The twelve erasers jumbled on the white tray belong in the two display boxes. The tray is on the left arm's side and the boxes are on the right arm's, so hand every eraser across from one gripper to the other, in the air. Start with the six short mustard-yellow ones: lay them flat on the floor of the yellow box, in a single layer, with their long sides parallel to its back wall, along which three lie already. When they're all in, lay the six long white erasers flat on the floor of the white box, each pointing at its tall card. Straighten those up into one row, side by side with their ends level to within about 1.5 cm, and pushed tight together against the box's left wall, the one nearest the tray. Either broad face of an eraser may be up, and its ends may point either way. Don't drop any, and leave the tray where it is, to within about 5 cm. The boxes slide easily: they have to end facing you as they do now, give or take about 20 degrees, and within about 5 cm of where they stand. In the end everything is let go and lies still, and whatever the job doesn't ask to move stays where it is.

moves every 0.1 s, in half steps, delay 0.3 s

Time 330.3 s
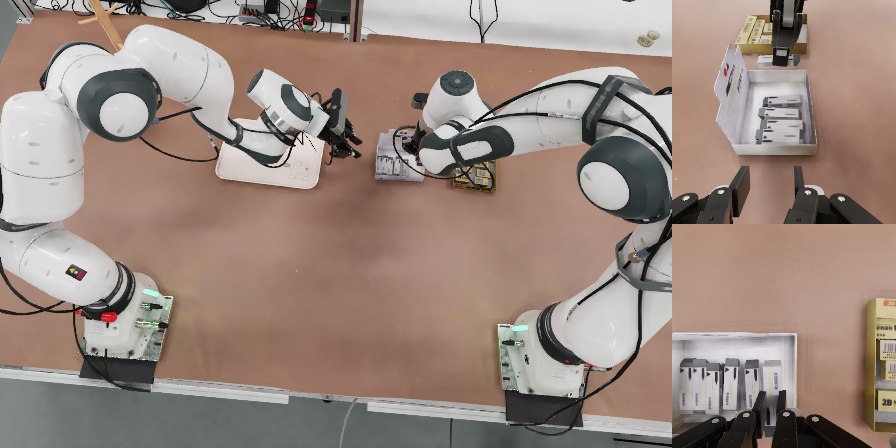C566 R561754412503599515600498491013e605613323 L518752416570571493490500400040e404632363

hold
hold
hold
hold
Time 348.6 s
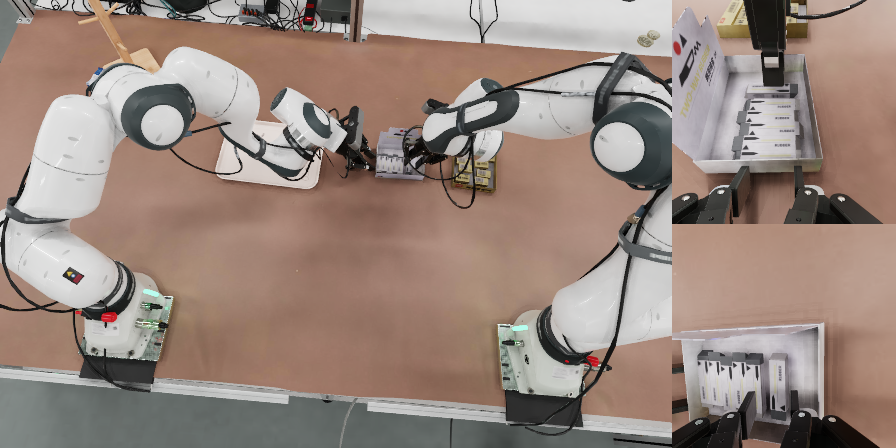C566 R556764412470595505595531489034e616620337 L529768415570571492489499401040e413647368

R499514508
R497514510
R497508512
R497506514
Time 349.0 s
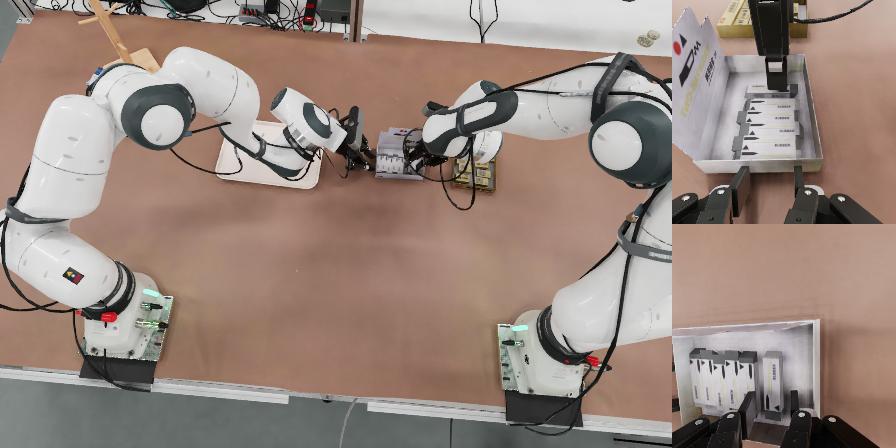C566 R557767411470595503595530489034e616620338 L529768415570571492489499401040e413647368

R497502514
R495500514
R495500514
R495500514
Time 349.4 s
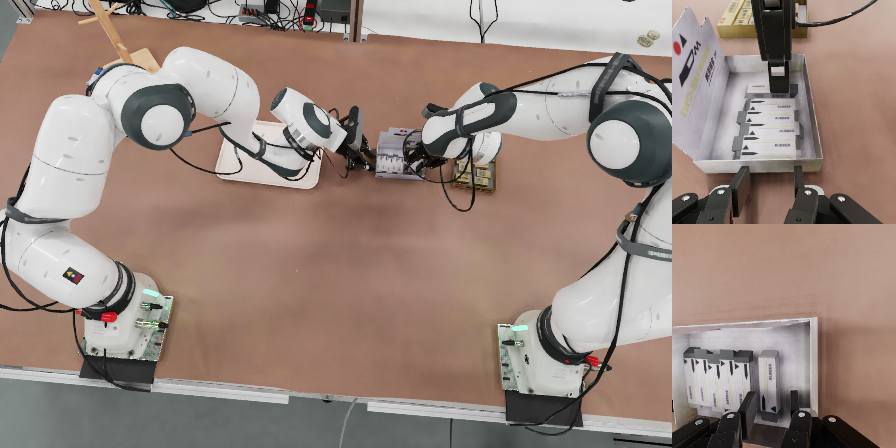C566 R557768411470595503595530489034e616621338 L529768415570571492489499401040e413647368

R495502512
R495502509
R496502504
R496500502
hold
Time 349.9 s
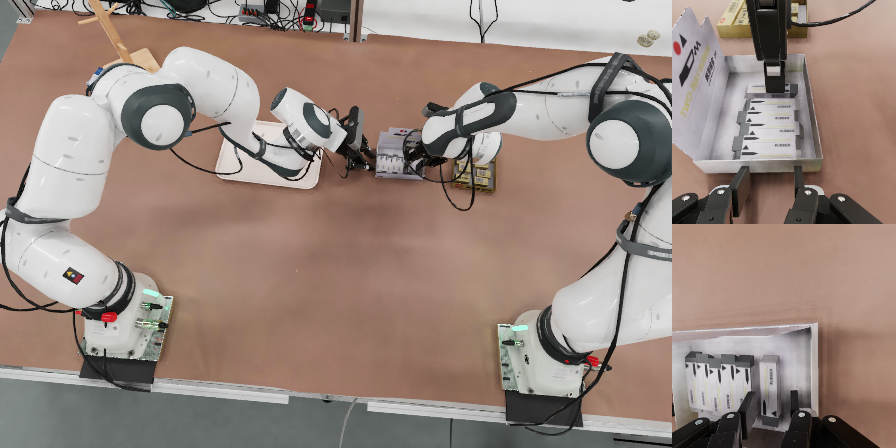C566 R557768413470595505595530490034e616621339 L529768415570571492489499401040e413647368

hold
hold
hold
hold
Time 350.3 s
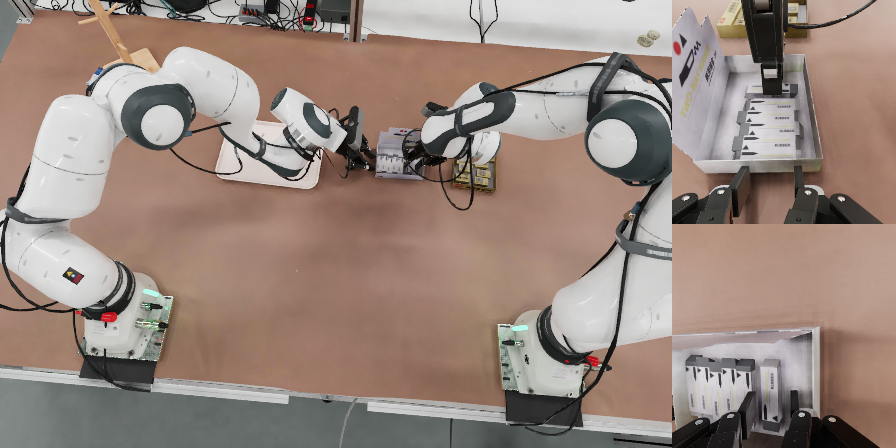C566 R557768413470595505595531490034e615622339 L529768415570571492489499401040e413647368

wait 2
R496500500
R488500501
R482500502
R478500502
R476502504
R474504504
R480504504
R482506504
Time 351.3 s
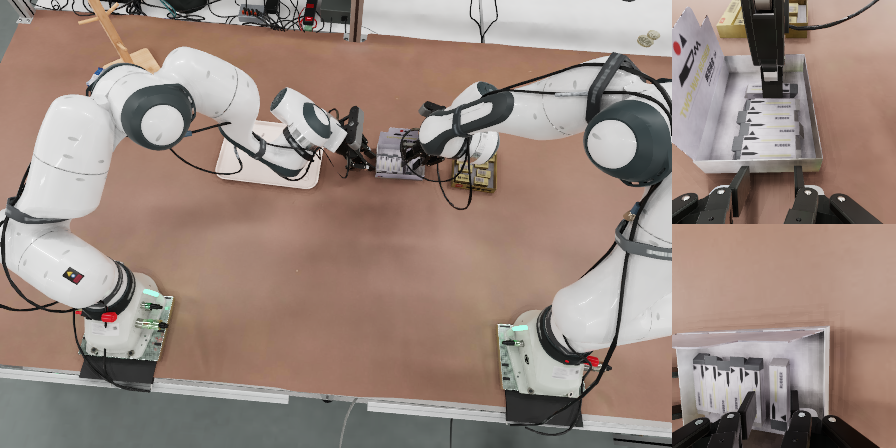C566 R554767413469595505595531491034e615622339 L529768415570571492489499401040e413647368

R484506505
R488506505
R492506505
R494506505
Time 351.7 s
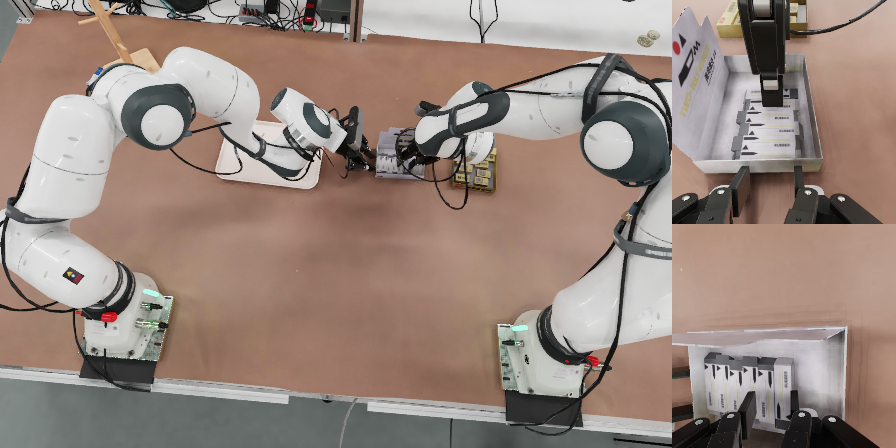C566 R551767413468595505594532491034e614622339 L529768415570571492489499401040e413647368

R494506505
R494506505
R494504503
R496504502
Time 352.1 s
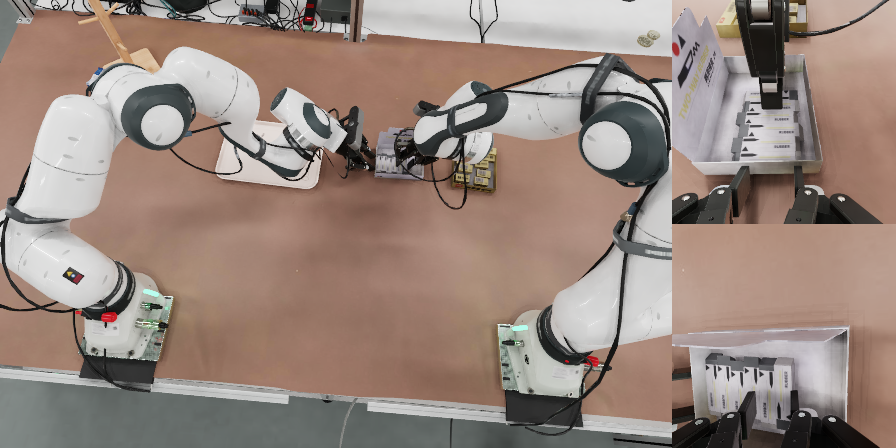C566 R551767414469595505594532490034e613622340 L529768415570571492489499401040e413647368

R496504500
R496504500
hold
hold
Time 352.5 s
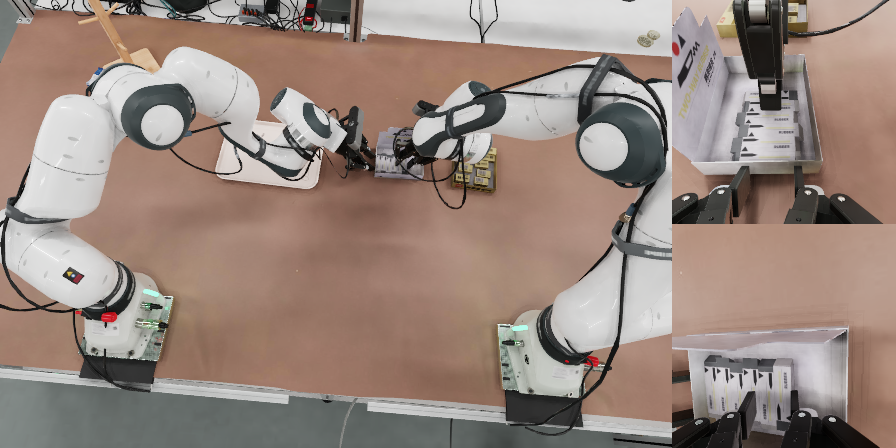C566 R551767414470595506595531489034e612623340 L529768415570571492489499401040e413647368

hold
hold
hold
hold
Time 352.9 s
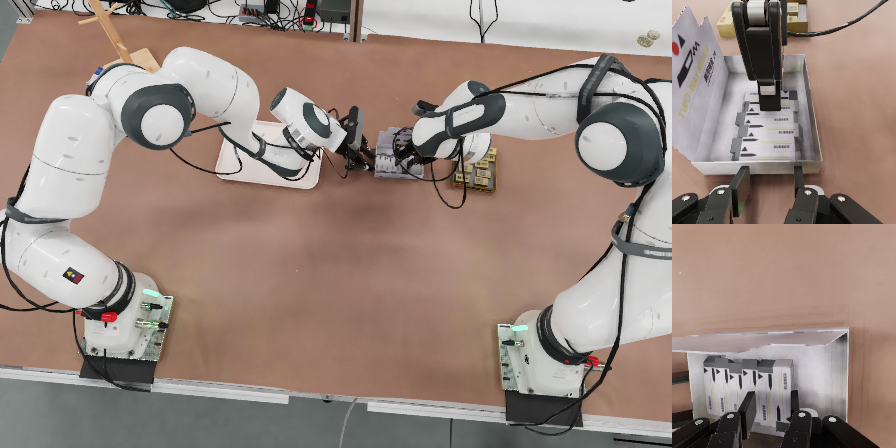C566 R550768414470595505595531489034e612623340 L529768415570571492489499401040e413647368

R506500497 L498498498
R516498497 L492498499
R516498497 L492498499
R516498497 L492498499
R516498497 L486486501
R516498497 L480476504
R516488497 L466458505
R516478497 L452440506
R514458495 L436420508
